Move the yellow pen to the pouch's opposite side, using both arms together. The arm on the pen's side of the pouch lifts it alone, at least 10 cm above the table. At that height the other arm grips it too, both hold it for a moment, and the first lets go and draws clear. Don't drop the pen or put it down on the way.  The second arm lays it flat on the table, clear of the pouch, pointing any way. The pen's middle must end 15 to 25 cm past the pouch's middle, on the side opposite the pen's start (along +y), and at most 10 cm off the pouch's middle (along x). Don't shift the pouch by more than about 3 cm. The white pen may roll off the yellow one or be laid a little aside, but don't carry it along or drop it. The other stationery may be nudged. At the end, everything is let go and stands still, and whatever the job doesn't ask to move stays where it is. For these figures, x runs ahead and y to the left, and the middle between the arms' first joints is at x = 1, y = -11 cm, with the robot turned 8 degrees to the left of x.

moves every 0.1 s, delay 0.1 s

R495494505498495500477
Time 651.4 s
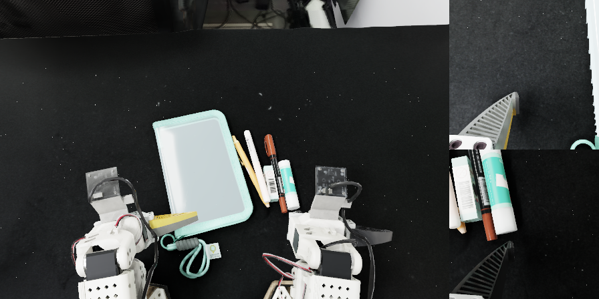C563 R539626286507584554600497492114 L471626286493584553597494522114

R490487510495491500478
R484483517492486500462
R481482521491485499475
R477485525489484499462
R474487527487484498475
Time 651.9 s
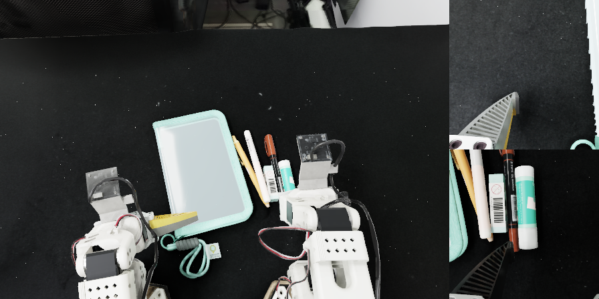C563 R532620293499591542599497511069 L471626286493584553597494522114

R472492529487485498462
R471495530488487498475
R474503528489490497478
R476508526490491497490
R482513518491494498494
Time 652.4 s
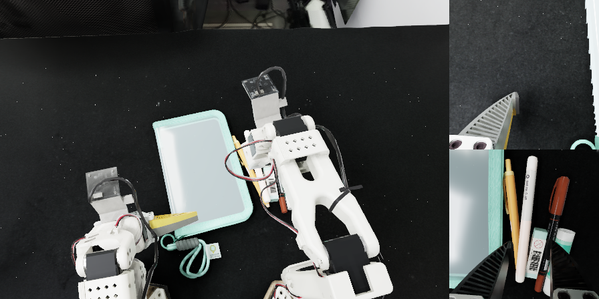C563 R520617308494597522594498534023 L471626286493584553597494522114

R487515512494496498500
R493509505496498499500
R496503502
R498500500
R498501499
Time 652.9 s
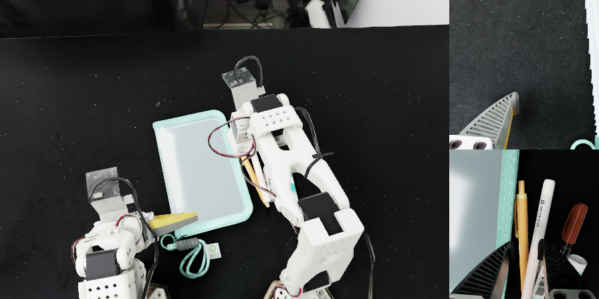C563 R516621313496599515592498538020 L471626286493584553597494522114

R498501500
R498501500
hold
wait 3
R499500513504501501500
R498501526508501502500
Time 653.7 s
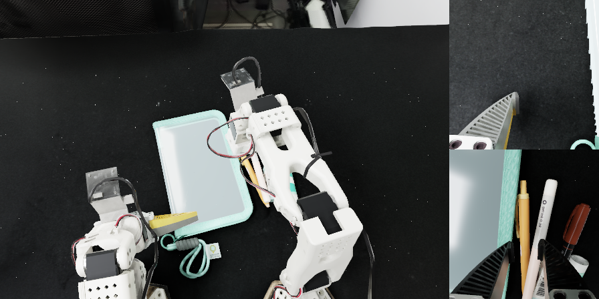C563 R515622313495599515592498539020 L471626286493584553597494522114

R497505532509501503500
R496509535510500503500
R498514526507501502500
R501517517504501501500
R501517508
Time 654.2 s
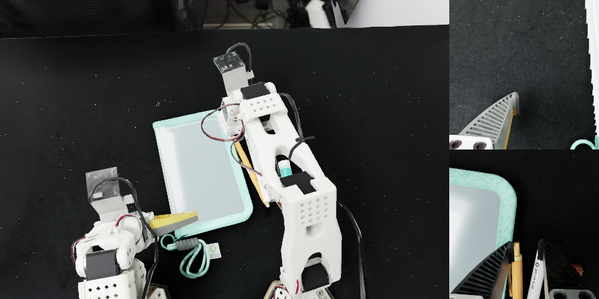C563 R512626326492596526592497540020 L471626286493584553597494522114

R501516501499501500500
R497507498
R493502496500501501500
R494499495
R494500491
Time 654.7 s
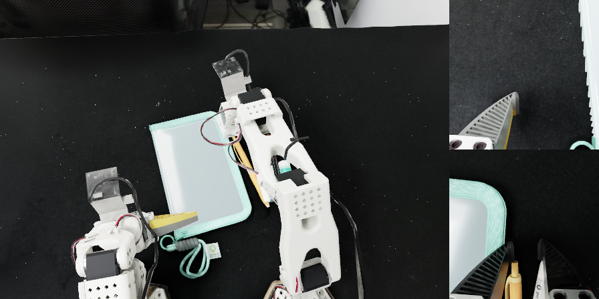C563 R511631327491596528592497539020 L471626286493584553597494522114

R498500489498501500500
R501500487
R501500492
R500500496
hold
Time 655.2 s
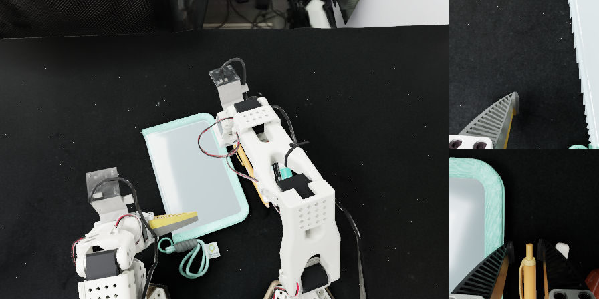C563 R510631323491596526592498539020 L471626286493584553597494522114

hold
hold
hold
hold
hold
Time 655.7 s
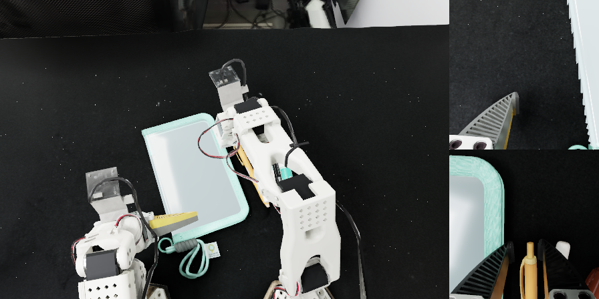C563 R510631323491596526592498539020 L471626286493584553597494522114

hold
R504500497499500499500
R509501494498500498500
R510501491497500498500
R509500489497500498500
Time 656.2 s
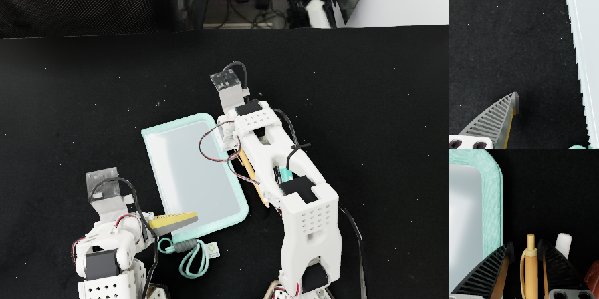C563 R511631320492597524592498539020 L471626286493584553597494522114

R506500492498500499500
R505501496498501499500
R504501499499501500480
R503500500499501500480
R503500500500501500488
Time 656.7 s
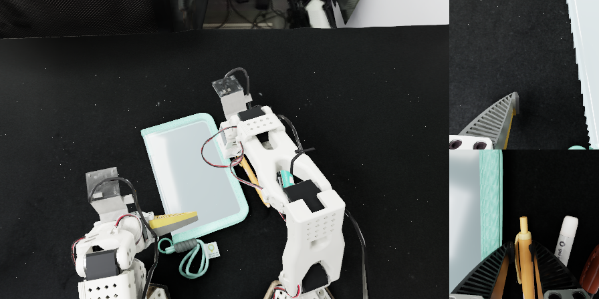C563 R512631317493597521592498540013 L471626286493584553597494522114

R503500501500501500488
R503500500499501500488
R502500501
R502500501
hold
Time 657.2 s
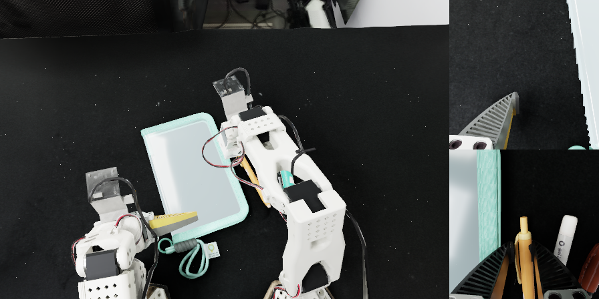C563 R512631317493597521592498539013 L471626286493584553597494522114

hold
hold
hold
R497498499500501501490 L501495506502503501486
R495496497500503501490 L502490511503505502486
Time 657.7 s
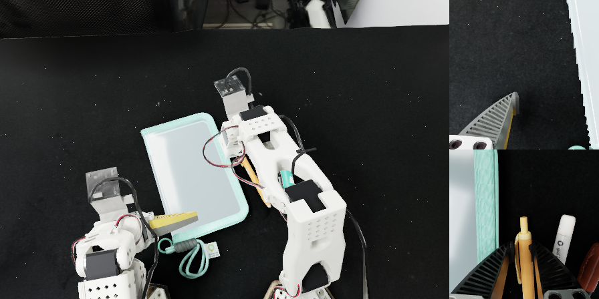C563 R512631317493597521592498539013 L471626287493584553597494522112

R494492496502507503490 L502483514504507503475
R493487496503510504490 L503479514504508504483
R491482494504514507490 L505474512505509504475
R488477492504518509490 L507471509505511504483
R487470491505522512490 L509468506506512504475
